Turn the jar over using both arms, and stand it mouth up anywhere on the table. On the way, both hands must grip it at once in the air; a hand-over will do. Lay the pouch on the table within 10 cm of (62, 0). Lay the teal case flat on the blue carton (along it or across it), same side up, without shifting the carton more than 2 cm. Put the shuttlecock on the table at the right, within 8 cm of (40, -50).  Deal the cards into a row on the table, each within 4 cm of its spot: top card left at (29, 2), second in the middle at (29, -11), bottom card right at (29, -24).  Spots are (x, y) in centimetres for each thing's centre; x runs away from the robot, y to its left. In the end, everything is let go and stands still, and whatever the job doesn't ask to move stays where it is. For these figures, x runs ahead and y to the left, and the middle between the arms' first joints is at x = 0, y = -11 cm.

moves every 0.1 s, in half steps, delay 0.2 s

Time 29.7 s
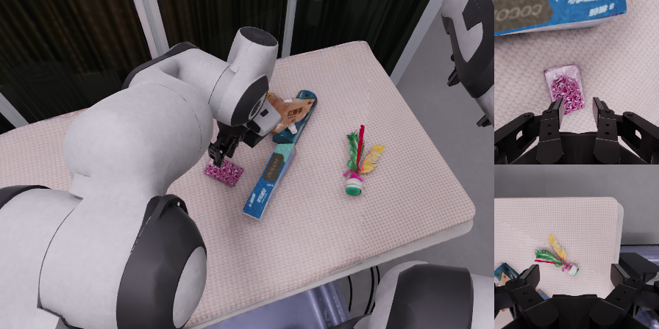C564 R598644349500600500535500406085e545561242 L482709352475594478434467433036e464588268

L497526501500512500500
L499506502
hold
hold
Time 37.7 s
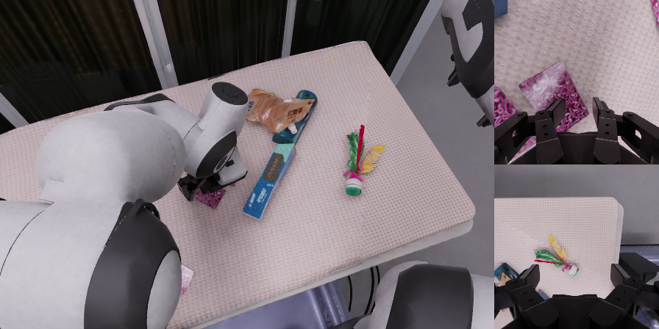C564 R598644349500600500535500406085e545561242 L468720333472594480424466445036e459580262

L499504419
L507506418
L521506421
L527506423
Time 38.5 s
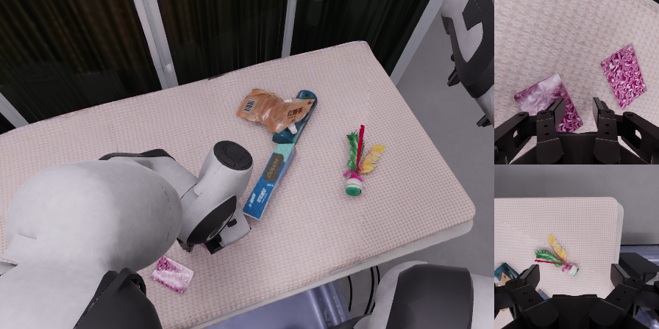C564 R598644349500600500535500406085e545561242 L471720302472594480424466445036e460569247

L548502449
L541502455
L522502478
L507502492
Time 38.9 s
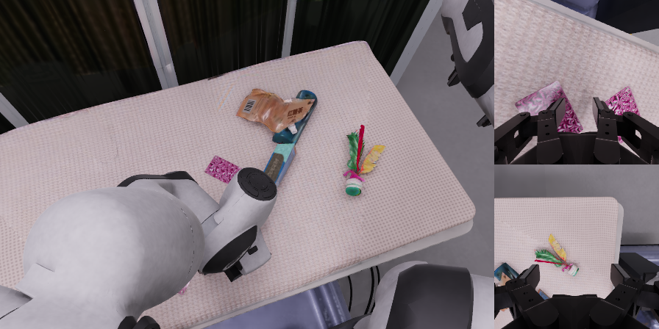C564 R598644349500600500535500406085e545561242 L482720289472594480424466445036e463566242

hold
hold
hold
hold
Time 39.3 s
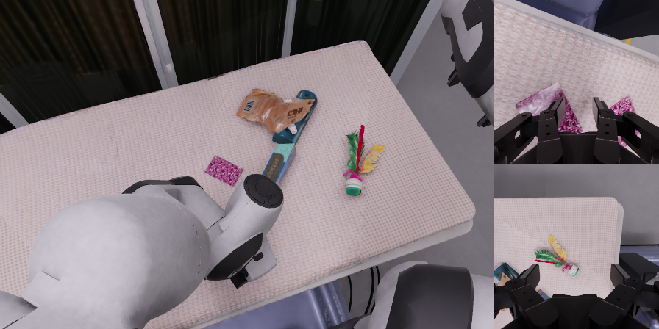C564 R598644349500600500535500406085e545561242 L483720288472594481424466445036e464566241

L501478503501498498500
L501452504501496496500
L501422534506488494533
L502412560512480491533
L504442597512480489530
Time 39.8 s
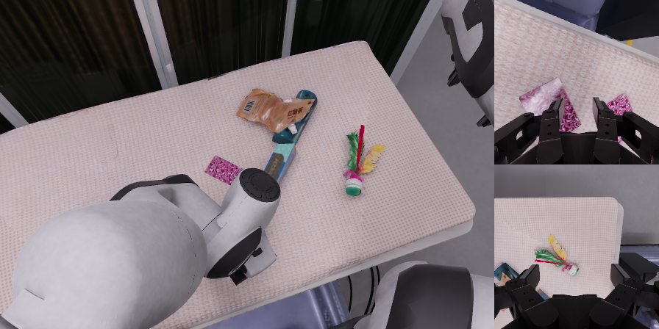C564 R598644349500600500535500406085e545561242 L483714290475595481425468442038e463564238

L504472616508482490521
L506498627507484492512
L505500631507484492500
L506498627509484493500
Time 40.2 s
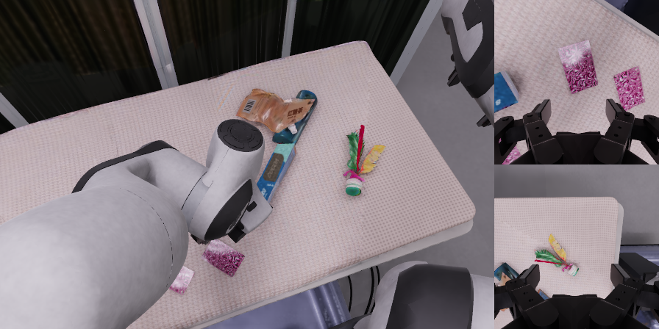C564 R598644349500600500535500406085e545561242 L483704314485598487433480428070e461564238

L506500627510482491500
L507526621510480491500
L507546615510480489500
L507568579510482491500
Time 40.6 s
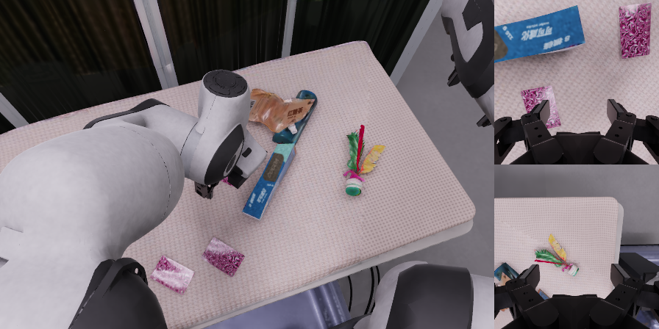C564 R598644349500600500535500406085e545561242 L484704337492599492441489420070e460572251

L506574549510484491500
L507554515506490494500
L506534506505494498500
L502516501
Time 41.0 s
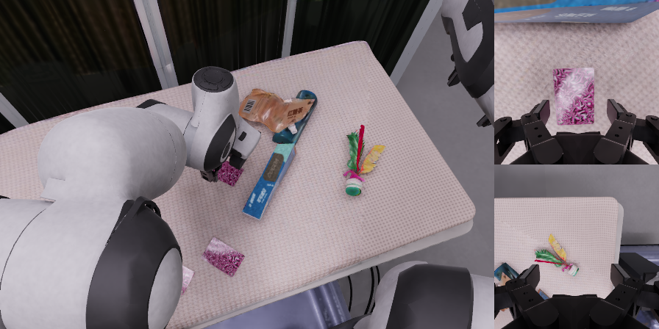C564 R598644349500600500535500406085e545561242 L484720352500600499452499412070e459583264

L502516501
L502512501
L501504503
L501498503
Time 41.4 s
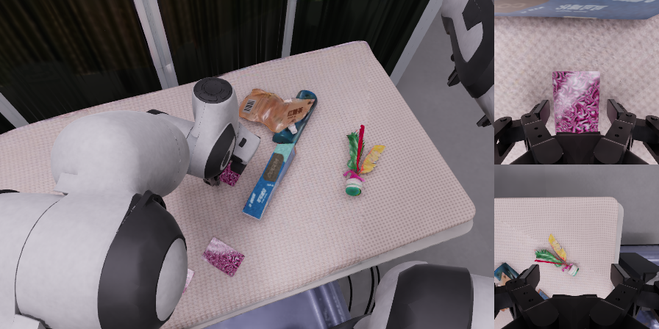C564 R598644349500600500535500406085e545561242 L484724352500600500453500412070e460585266

hold
hold
hold
hold
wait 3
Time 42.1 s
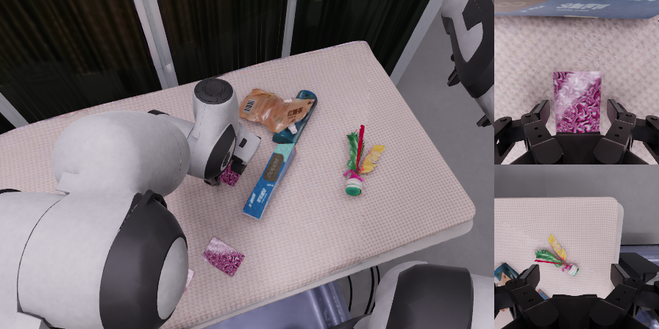C564 R598644349500600500535500406085e545561242 L485723352500600500453500412070e460585267

L502498501500502500500
L501498503
L499498502498502499479
L500500500498502499479
L500500500501502498482
L499504496501500498492
L500504494
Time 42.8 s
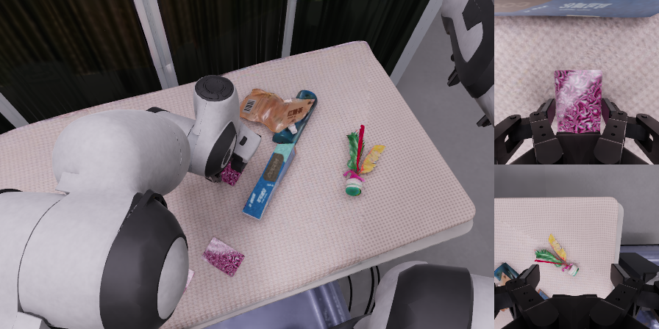C564 R598644349500600500535500406085e545561242 L485722353499600500452500413053e460585267

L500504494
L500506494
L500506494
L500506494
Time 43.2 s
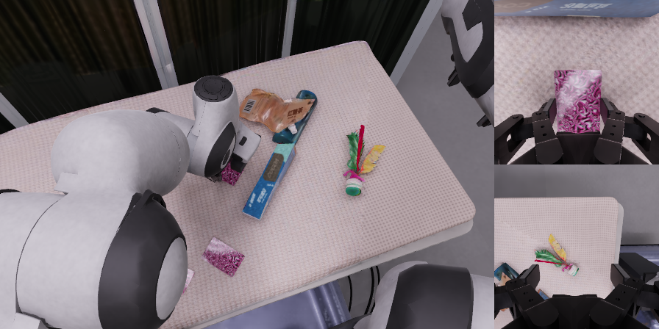C564 R598644349500600500535500406085e545561242 L485722353500600501452500412053e459584266

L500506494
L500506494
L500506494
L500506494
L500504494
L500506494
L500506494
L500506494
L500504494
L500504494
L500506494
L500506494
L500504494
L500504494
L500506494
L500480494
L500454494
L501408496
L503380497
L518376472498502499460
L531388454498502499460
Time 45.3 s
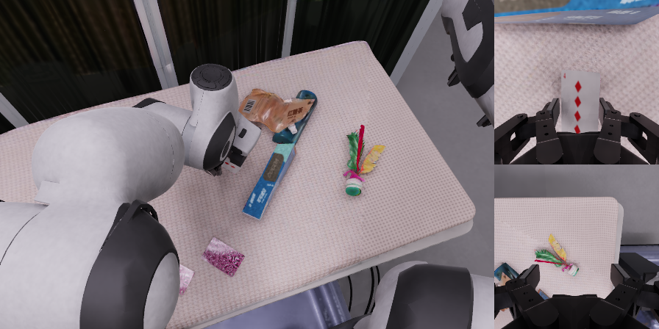C564 R598644349500600500535500406085e545561242 L485711353500600501452500412048e459579261

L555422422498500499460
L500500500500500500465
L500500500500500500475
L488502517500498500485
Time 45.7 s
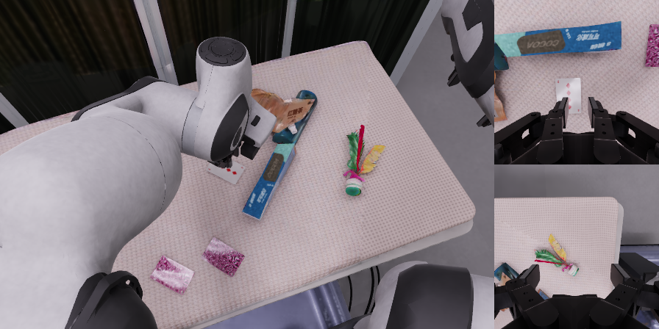C564 R598644349500600500535500406085e545561242 L492690343499600500451499413016e460569247

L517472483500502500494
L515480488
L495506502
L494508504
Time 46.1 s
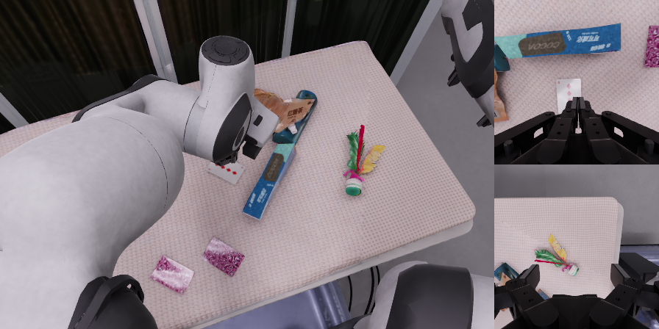C564 R598644349500600500535500406085e545561242 L491690344499600499451499413002e460569247

L504496501
L503494499
L498500499
hold
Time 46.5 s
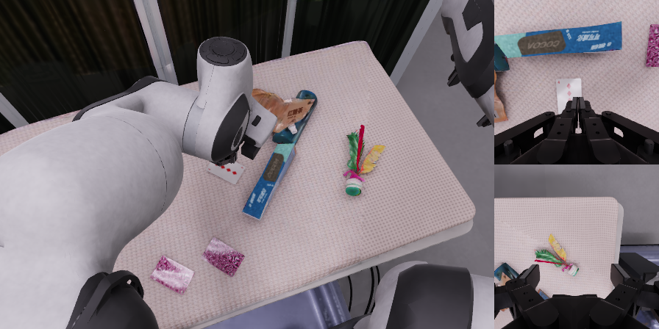C564 R598644349500600500535500406085e545561242 L491691345500600499451499413002e460569247

hold
hold
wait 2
L497524509500500500540
L493546519500500500540
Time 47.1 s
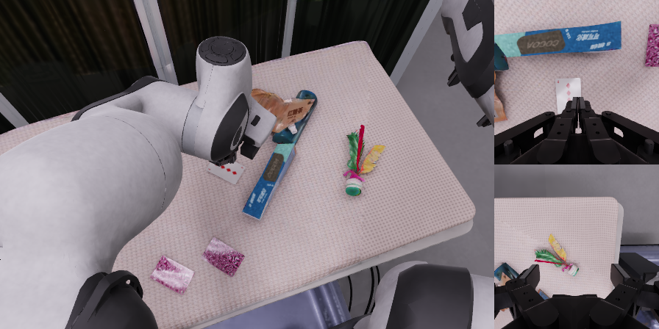C564 R598644349500600500535500406085e545561242 L491691345500600499451499413002e460569248

L487576531502500501540
L484584539502500501540
L489584532502498501540
L494580523500498500534
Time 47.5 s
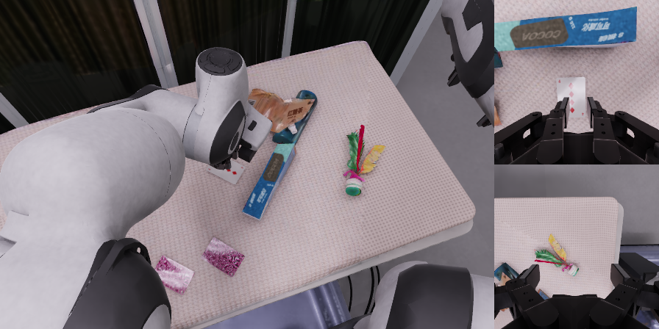C564 R598644349500600500535500406085e545561242 L489702348500600500451500413028e460574255

L498560512502500501525
L498540506502500501515
L499522504501500503506
L499518502
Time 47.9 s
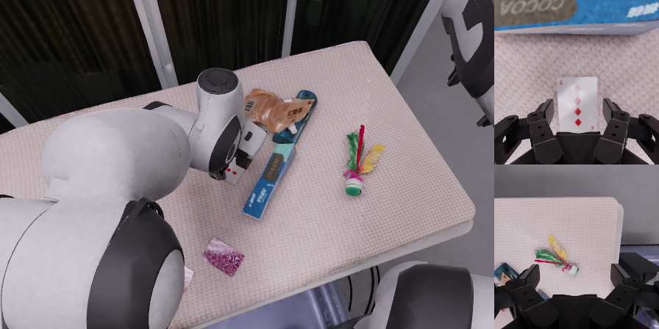C564 R598644349500600500535500406085e545561242 L488718352501600500452501412066e460583264

L499512504
L497504503
L497496503
hold
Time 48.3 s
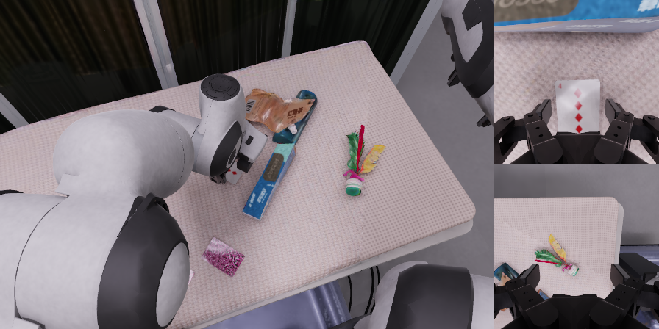C564 R598644349500600500535500406085e545561242 L488721352500600500452500412066e460584266

hold
hold
hold
hold
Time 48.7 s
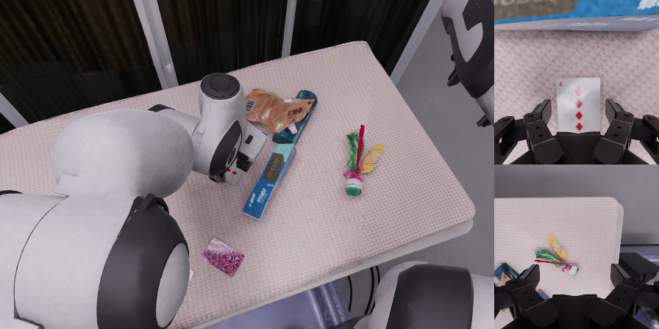C564 R598644349500600500535500406085e545561242 L488720352500600500452500412066e460584266

L492506504
L485510507498498499500
L487514508
L494516506
L502508501
L502502501
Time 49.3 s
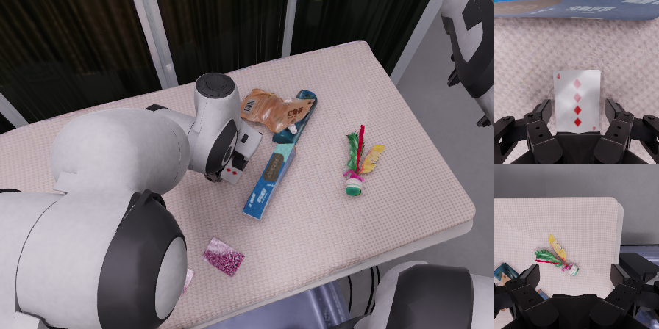C564 R598644349500600500535500406085e545561242 L485722353500600500453499412066e460586267

hold
hold
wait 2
L502500501500500500485
L502500501500500500485
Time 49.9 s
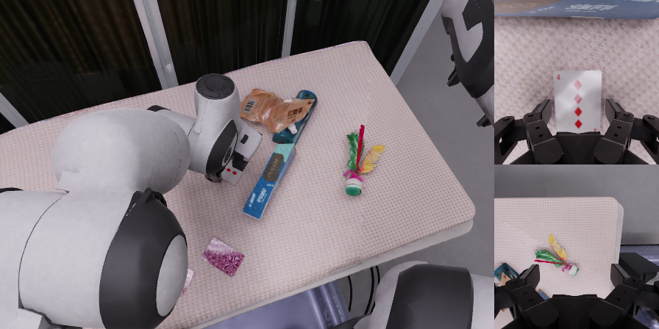C564 R598644349500600500535500406085e545561242 L485723354500600499453499412066e460586267

L502500501500500500489
L499502496
hold
hold
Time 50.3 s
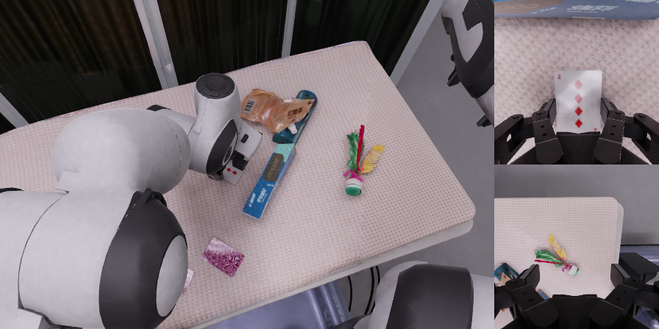C564 R598644349500600500535500406085e545561242 L486722354500600500453500412053e460586267

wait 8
R477504498492512504460 L501500498
R454508499487526506460 L501498498
R419514501479544512460 L501496498
R402518502476556515462 L500494500
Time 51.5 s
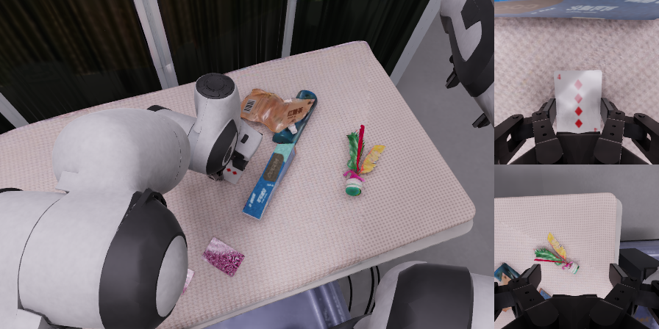C564 R594645348497600496526497403072e546561243 L486722354500600500453500412053e460586267

R387522501470564519472 L499494502
R384520504470568519482 L501492504
R380520503469568521491 L501490504
R380520503470568519500 L501488504
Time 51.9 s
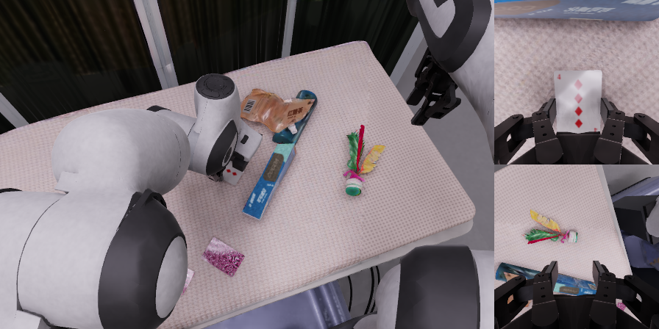C564 R574649348482597483487480403039e548560248 L485722353500600499453499412053e460586267

R380522503468568519500 L501486504
R379524502470568519500 L501486504
R379524502470568519500 L502488507
R379526502471568517500 L502488507
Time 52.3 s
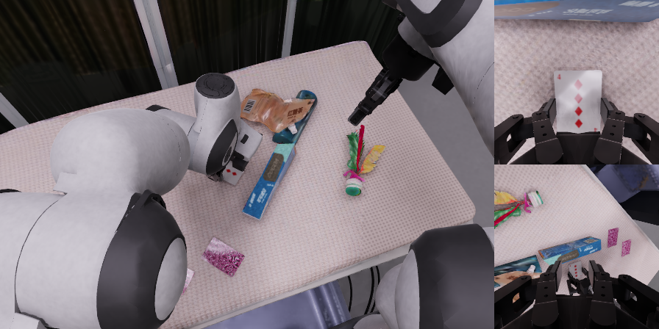C564 R545653348454586477444451433034e551559252 L485721353500600499453499412053e460585266

R384524504473564516500 L502488507
R391522504475562517500 L500486506
R417516501481550512500 L500486506
R439514500487536508500 L500488506
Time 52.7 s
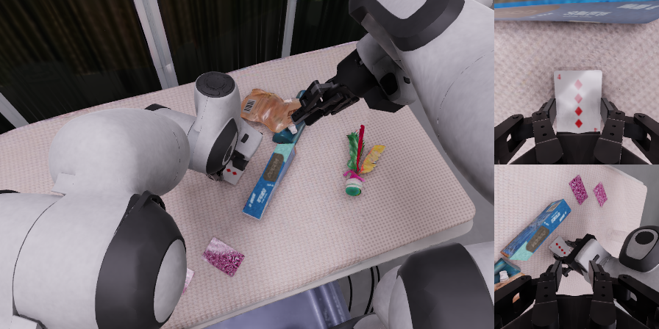C564 R521658349434574487429433478034e549560250 L486720353500600499453499412053e460585266

R472506501492518504500 L502490507
R493502502 L502492507
R506500502 L500492506
L500492506
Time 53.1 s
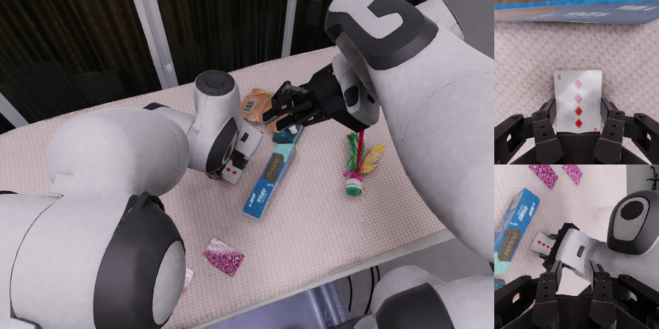C564 R513659349429571494430429494034e547560247 L486720353500600499453499412053e459584266

L500492506
L501494504
hold
hold
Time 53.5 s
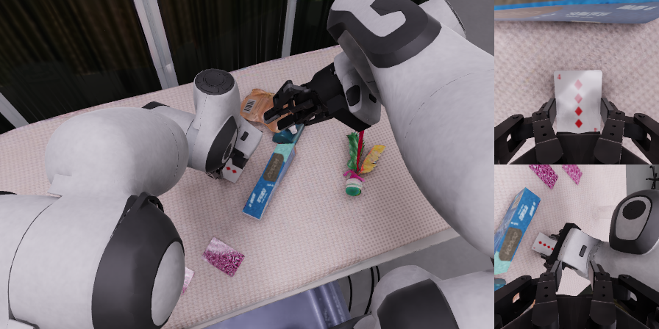C564 R513659349429570493430429494034e547560247 L486719353500600499453499412053e459584265

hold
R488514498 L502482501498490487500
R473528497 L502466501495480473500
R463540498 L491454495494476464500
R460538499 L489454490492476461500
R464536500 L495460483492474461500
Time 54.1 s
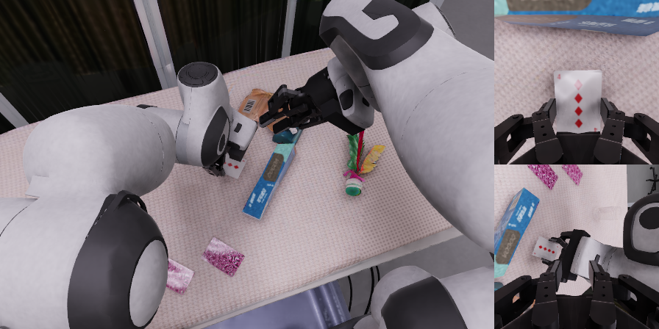C564 R510663348429571493430429494034e548560249 L486714354513599498462503408053e455582264

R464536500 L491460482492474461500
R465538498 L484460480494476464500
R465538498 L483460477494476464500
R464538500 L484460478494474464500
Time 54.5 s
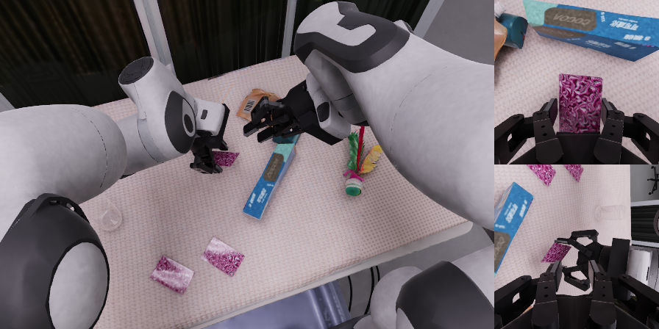C564 R501671347429571493430429494034e552559255 L483704351543590498485505401051e443578259

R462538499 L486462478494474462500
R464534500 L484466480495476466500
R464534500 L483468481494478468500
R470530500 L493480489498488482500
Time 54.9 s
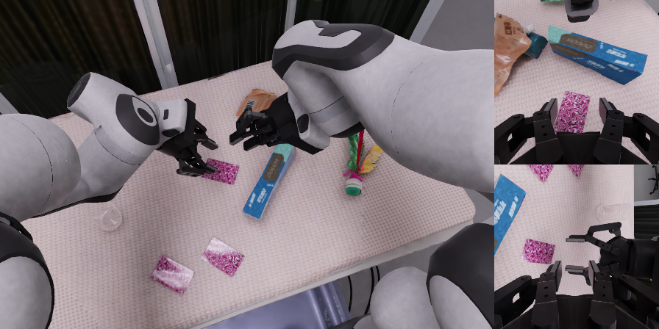C564 R494679347429570493430429494034e558559263 L479696347565576504505501400051e436575253

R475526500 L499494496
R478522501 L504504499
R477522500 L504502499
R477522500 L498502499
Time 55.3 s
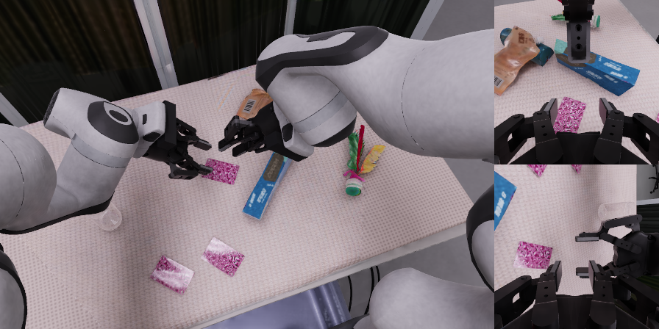C564 R489684346429570493430429494034e565560272 L478693346571570507510500400051e433574251

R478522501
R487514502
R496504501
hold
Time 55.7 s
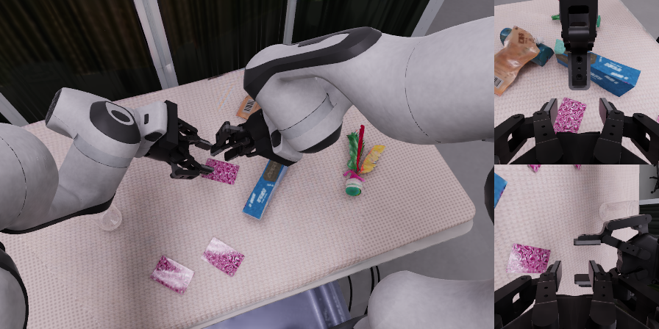C564 R484688346429570493430429494034e569563279 L479694346571570507510500401051e433574251

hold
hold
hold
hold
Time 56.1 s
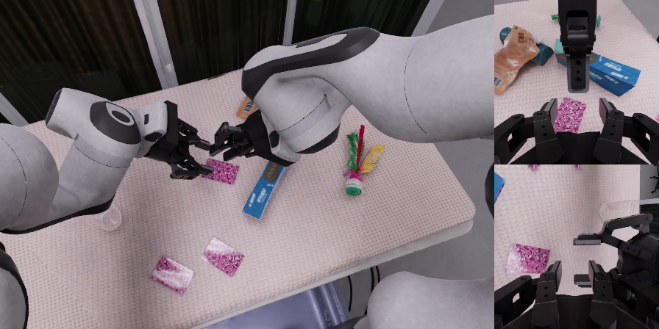C564 R485688346429570493430429494034e568562277 L478694346571570507510500401051e433574251

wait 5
R516484501
R535466504
R558446510
R564442510
R562460515511474493500 L500510506506528513485
R556480522522448486500 L502520513512556525485
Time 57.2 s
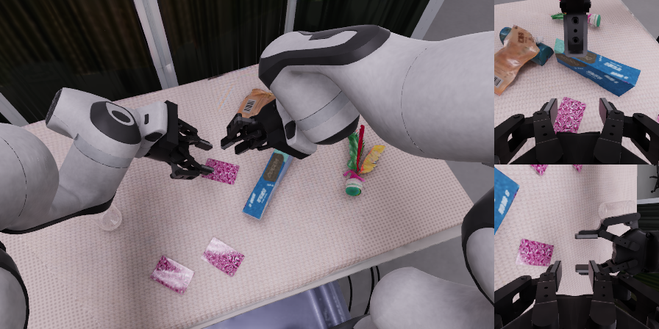C564 R493681348430571494430429494034e563560269 L478694346571570507510500401051e433574251

R551496535527434482500 L503524527512566532488
R555502542530430481500 L502526526513564530500
R556506541531428479500 L496526518515566531500
R551506541531428479500 L498524518515566531500
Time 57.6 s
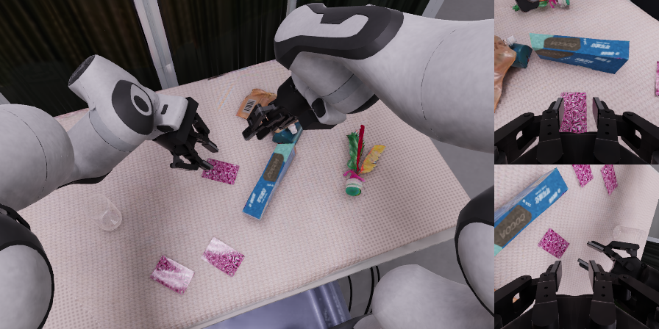C564 R507677353445581481435444449034e565560269 L479698348553584487465508407036e437579258

R555506542531428479500 L500526519515564531500
R558508541531428479500 L500528517513564530500
R553508542531430479500 L497528516513564530500
R553508542531430479500 L495526515515564531500
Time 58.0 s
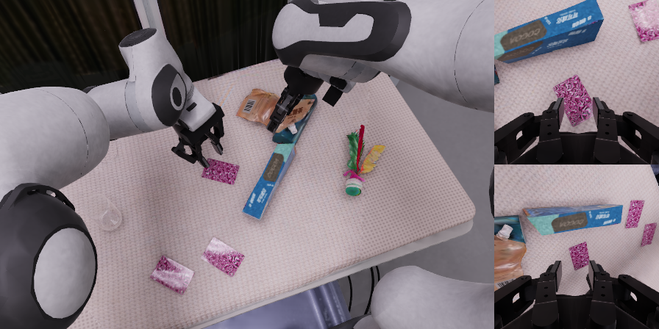C564 R517678361467592478463466414034e571561276 L479703351527594479427506431036e442582263

R554508544533430480500 L498526512515564531500
R554508544533430480500 L497528509515564531500
R553508542527426484500 L497532509515564531500
R551508537521422488500 L495532509517564529500
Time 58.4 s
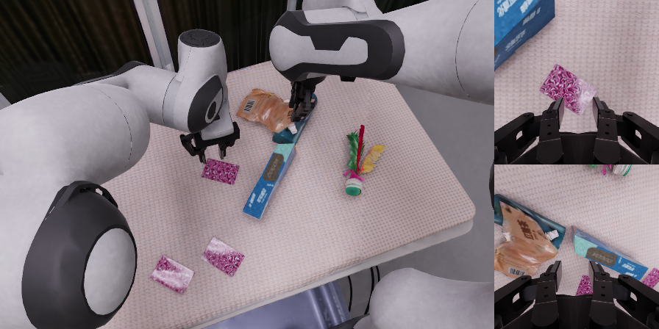C564 R529679371493599491517493402034e572562277 L478708354491599485403488480036e451584266

R546506537511418498500 L496532505516562527500
R546506537504414501500 L495528502516558527500
R543506536499412502500 L496524501509532516500
R542506538500412500500 L498522499503508503500
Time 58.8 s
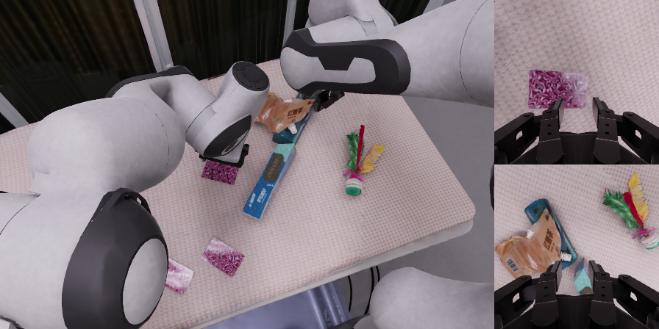C564 R539680377500600500571500430034e574562278 L478714355469595506408468522036e456584266

R539504533500414500500 L494512504
R538504532500418500500 L496506505
R521502520500454500500
R506502508500490500500 L504502499
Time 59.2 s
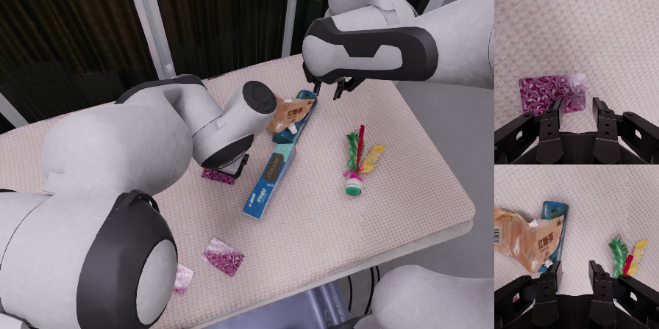C564 R548681384500600500599500487034e580564282 L477717355467594509409466525036e458585266

R494500500
hold
hold
hold
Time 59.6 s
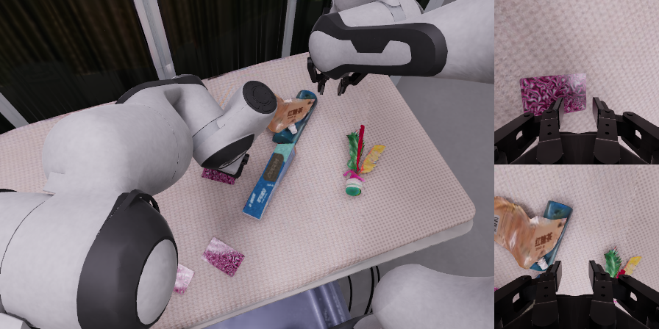C564 R548681385500600500600500492034e582565284 L477717355467594509409466525036e458585266

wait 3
L502506501
L502514501
L500516494
L496514488502502501500
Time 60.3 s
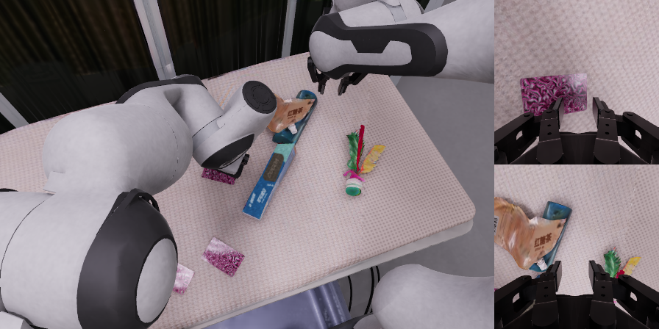C564 R548681385500600500600500492034e582565284 L477718355468594508409467525036e458585267

L484506467502506501500
L474506447501510503500
L469506432500510500500
L470504434500508500500
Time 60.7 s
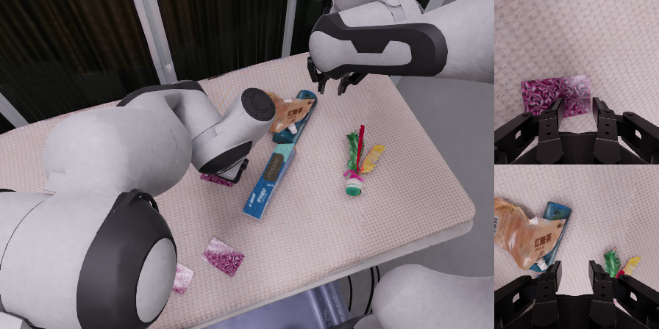C564 R548681385500600500600500492034e582565284 L476719352468594510410466528036e457584266

L476500436500510500500
L478500435502510501500
L488500432503512499500
L490502431500514500500
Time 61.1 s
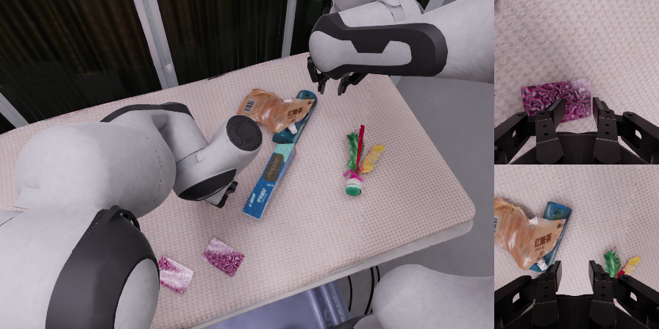C564 R548681385500600500600500492034e582565284 L470720338468594512413466535036e455577259

L507502439500516500500
L519502445500518500500
L517502470501510498500
L505502487
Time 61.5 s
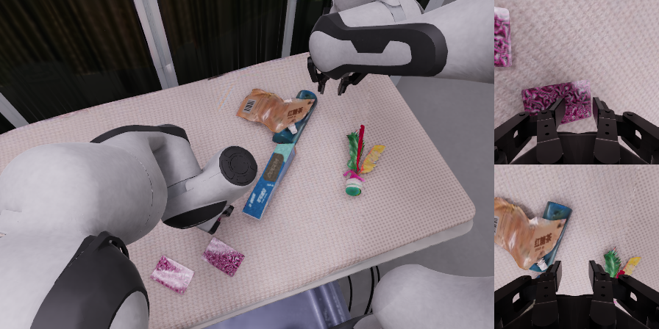C564 R548681385500600500600500492034e582565284 L471720327470594515417466544036e455573253

L496502501
hold
hold
hold
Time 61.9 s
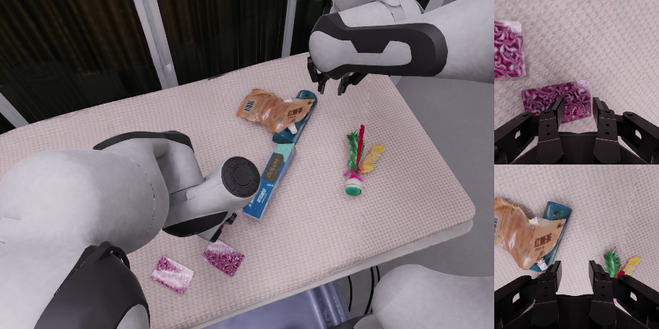C564 R548681385500600500600500492034e582565284 L472720324471594516418466546036e456571252

hold
hold
hold
hold
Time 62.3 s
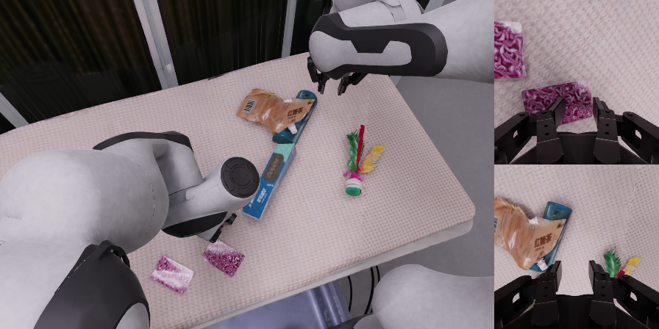C564 R548681385500600500600500492034e582565284 L472720324471594516418467546036e456572252

hold
R495504496500496500500 L522498493
R489510494500492500500 L539498484
R481514489500490500500 L556498473
R479516488500488500500 L555498469
